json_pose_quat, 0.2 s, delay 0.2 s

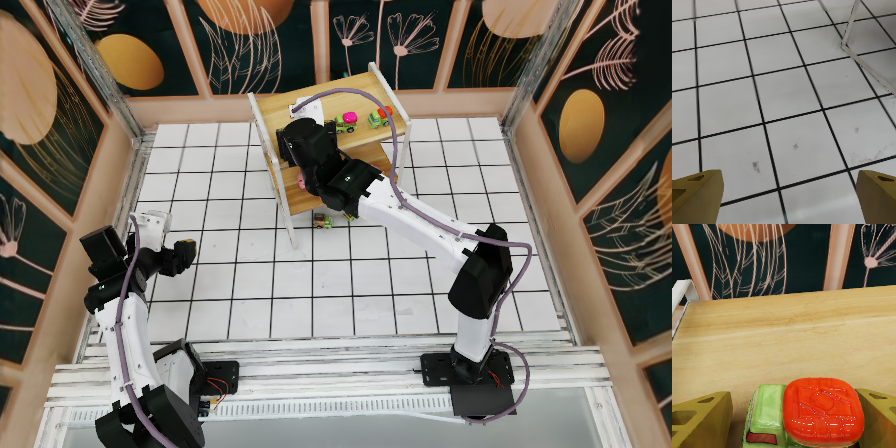R 413 37 349, 94 18 -30, 19 -98 1, 60. L 262 334 173, 79 -22 -58, -26 -96 2, 67. Camera -178 -9 967, 51 -2 -86, -3 -100 0
{"right": {"position": [0.413, 0.037, 0.349], "rotation": [0.054, -0.803, -0.079, -0.588], "gripper": 0.060}, "left": {"position": [0.262, 0.334, 0.173], "rotation": [0.069, 0.881, -0.113, 0.455], "gripper": 0.067}}

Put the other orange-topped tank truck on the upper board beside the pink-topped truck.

{"right": {"position": [0.406, 0.035, 0.351], "rotation": [0.057, -0.803, -0.079, -0.588], "gripper": 0.059}, "left": {"rotation": [0.069, 0.881, -0.113, 0.454], "gripper": 0.068}}
